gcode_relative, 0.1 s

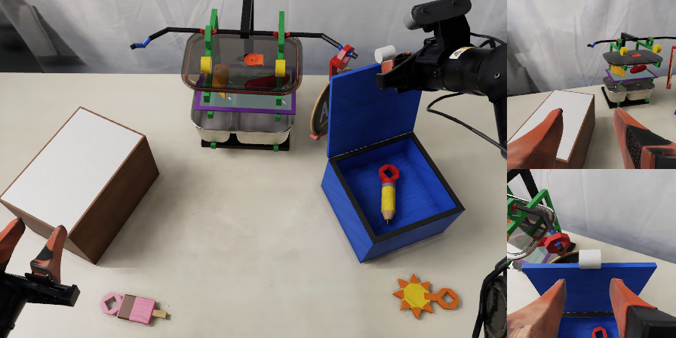R 471 -253 334, 70 26 -66, 34 -94 -1, 45. L 192 254 320, 97 -18 -18, -19 -98 -3, 49. Camera -20 -20 849, 50 0 -86, 1 -100 0

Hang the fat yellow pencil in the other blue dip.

T1 G91 G1 X-4.3 Y-1.6 Z-8.6 A-0.1 B1.7 C-1.3 S46.4
T2 G91 G1 X0.0 Y0.0 Z0.0 A0.0 B0.0 C0.0 S49.8
